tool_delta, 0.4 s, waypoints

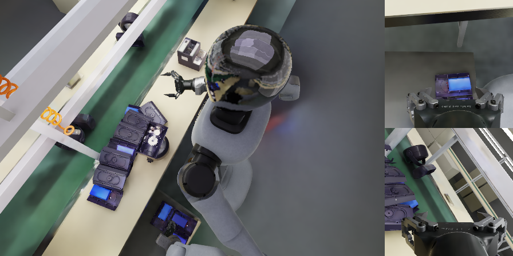R -159 900 582, -95 27 17, -10 -77 64, 102. L -163 1234 -126, -36 89 26, 56 -2 83, 91. Camera 1911, 0 93 35, 100 0 0

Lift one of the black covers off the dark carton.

R553489522497506479489 L432477553503483495492
